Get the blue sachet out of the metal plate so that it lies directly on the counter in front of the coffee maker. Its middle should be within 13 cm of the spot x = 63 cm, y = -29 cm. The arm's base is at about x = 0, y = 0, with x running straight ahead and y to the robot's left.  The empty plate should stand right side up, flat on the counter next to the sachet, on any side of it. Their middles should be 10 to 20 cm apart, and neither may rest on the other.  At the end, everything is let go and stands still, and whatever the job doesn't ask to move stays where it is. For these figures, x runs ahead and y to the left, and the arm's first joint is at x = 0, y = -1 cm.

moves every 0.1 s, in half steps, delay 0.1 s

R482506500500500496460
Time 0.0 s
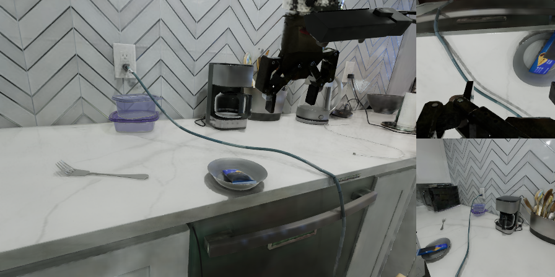C518 R542522362507595529406516470088e593452237

R463510498499502489460
R423522497499504474460
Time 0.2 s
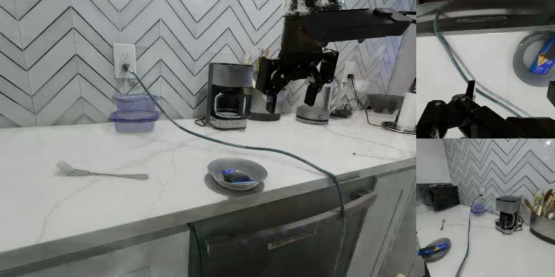C518 R541523362508595529406517470074e592451237

R389528496499508461460
R364536499498512445460
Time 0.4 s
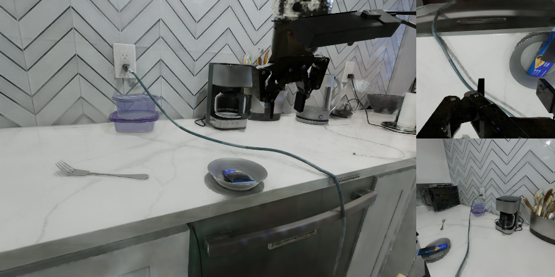C518 R535525361515594529407524471054e589448241

R355542504495514436470
R354552511495516431480
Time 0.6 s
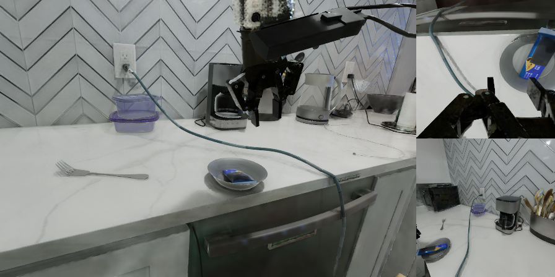C518 R528527359526592530410535473039e583445246

R350562517494516432490
R359578522493516439500
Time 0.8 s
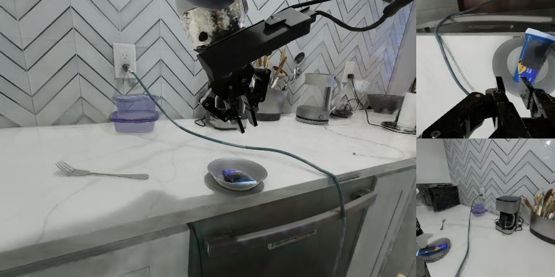C518 R517531357548582530420555476024e570439261

R366592523490516447500
R395594522489516463500
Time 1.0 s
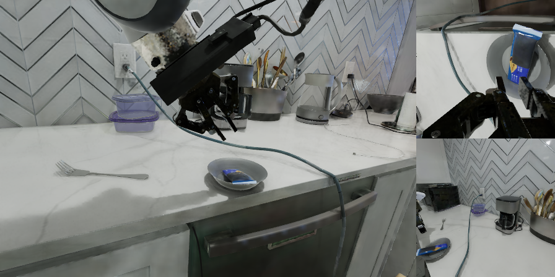C518 R508534358561573530429567479024e561437279

R418598518487514477500
R447578515489512487500
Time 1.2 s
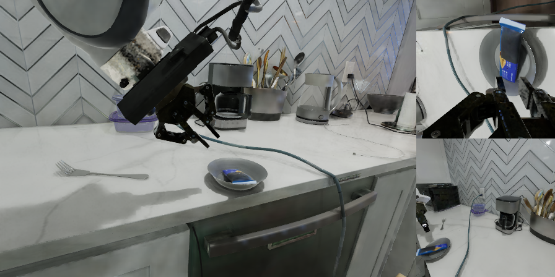C518 R503542359567570526434572478024e555439297

R465538510495508494500
R478504504500504496500
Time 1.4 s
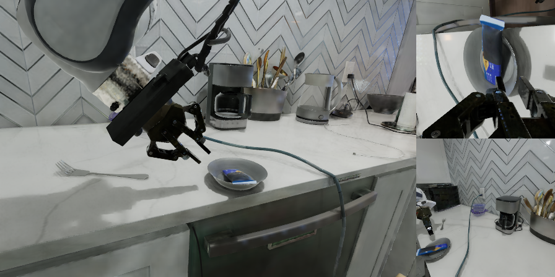C518 R500549360569569521435572477024e551443307

R484484503
R487480502505500497500
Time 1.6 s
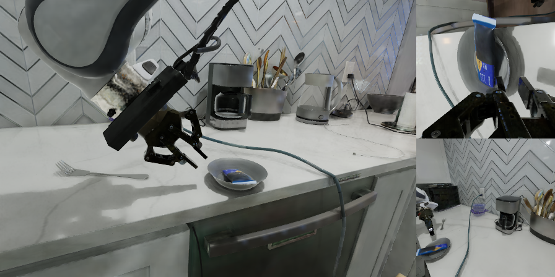C518 R499549360569569520435572477024e550444309

R492482502505500497500
R495490503
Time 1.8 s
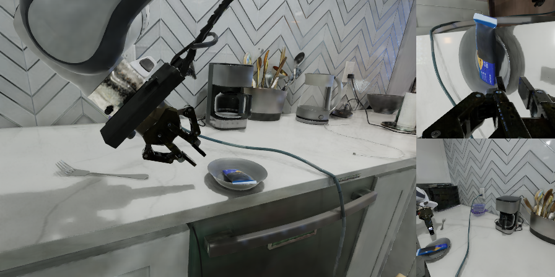C518 R499548360569569521435573478024e550444309

R499496503
hold
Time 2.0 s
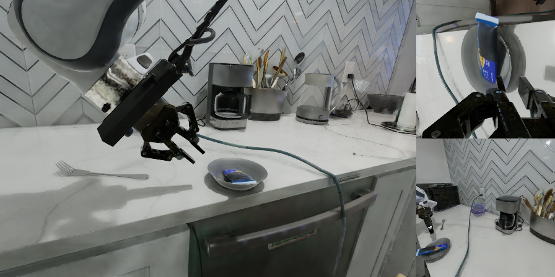C518 R498546360570568522435573479024e550444309

R501504502
hold
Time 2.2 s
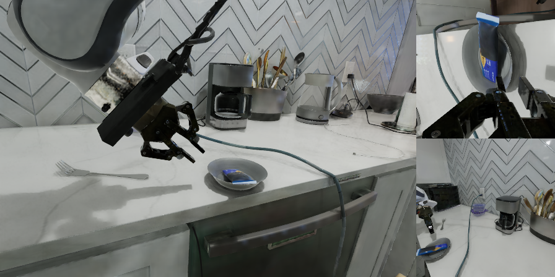C518 R498546360570568522435573479024e550444309

hold
hold
